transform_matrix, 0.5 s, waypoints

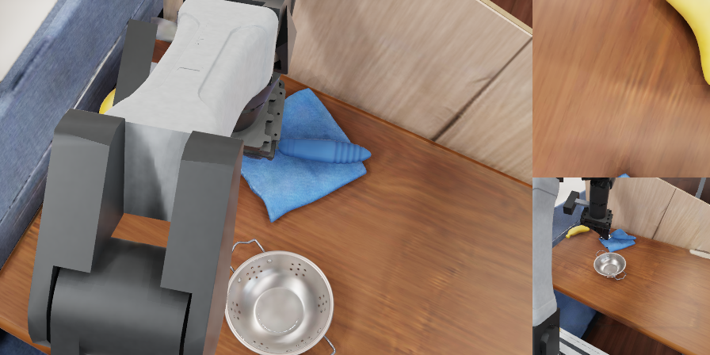R 428 131 29, 9 27 -96, 91 37 19, 21. Camera 45 -93 779, 41 23 -88, 49 -87 0
matrix: -0.405 0.910 0.086 0.428 0.888 0.370 0.273 0.131 0.217 0.187 -0.958 0.029; gripper: 0.021

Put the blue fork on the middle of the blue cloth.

matrix: -0.404 0.911 0.080 0.427 0.889 0.370 0.271 0.131 0.217 0.180 -0.959 0.029; gripper: 0.036
